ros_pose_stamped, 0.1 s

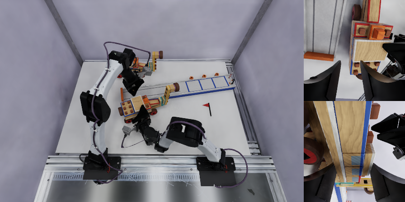R 274 91 106, 89 45 1, -1 -1 100, 64. L 359 141 177, -1 -35 -93, -89 -43 17, 40. Camera -173 15 960, 51 2 -86, 1 -100 -2
right_pose: {position: {x: 0.2743, y: 0.0908, z: 0.1064}, orientation: {x: 0.371, y: 0.598, z: 0.606, w: 0.371}}
right_gripper: {position: 0.0637}
left_pose: {position: {x: 0.3591, y: 0.1407, z: 0.1768}, orientation: {x: 0.840, y: -0.512, z: 0.090, w: 0.157}}
left_gripper: {position: 0.0400}

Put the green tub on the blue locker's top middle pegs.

right_pose: {position: {x: 0.2759, y: 0.0891, z: 0.1057}, orientation: {x: 0.374, y: 0.597, z: 0.603, w: 0.374}}
right_gripper: {position: 0.0231}
left_pose: {position: {x: 0.3868, y: 0.2170, z: 0.1768}, orientation: {x: 0.859, y: -0.491, z: 0.090, w: 0.115}}
left_gripper: {position: 0.0802}
